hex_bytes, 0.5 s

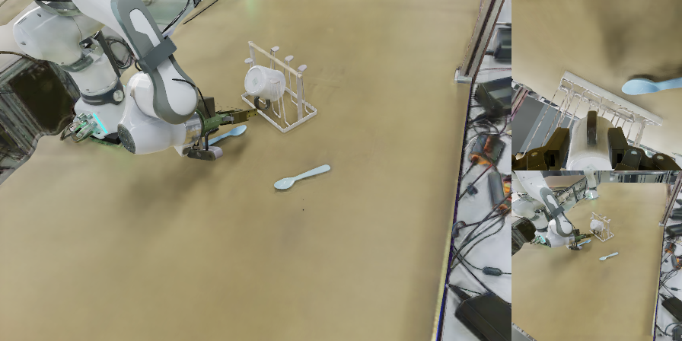R -110 662 795, 66 41 63, -75 39 54, 43. Camera 750, -9 75 65, 99 12 0

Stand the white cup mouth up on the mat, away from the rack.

7EB812A237E78107EF4F0
